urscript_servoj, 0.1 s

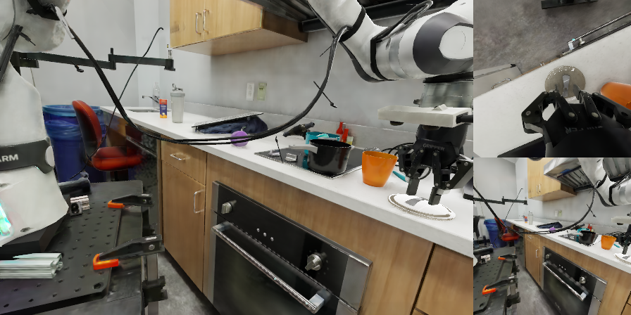R joints -22 55 10 -66 -10 121 -5, 735 -211 25, 0 -1 -100, 11 99 -1, 42. Camera 209 -476 201, 37 89 -26, 93 -36 6
servoj([-0.3910, 0.9542, 0.1736, -1.1577, -0.1748, 2.1054, -0.0869])
rq_move(133)

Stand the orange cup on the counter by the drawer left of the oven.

servoj([-0.3790, 0.7777, 0.1982, -1.3202, -0.1617, 2.1503, -0.0435])
rq_move(15)
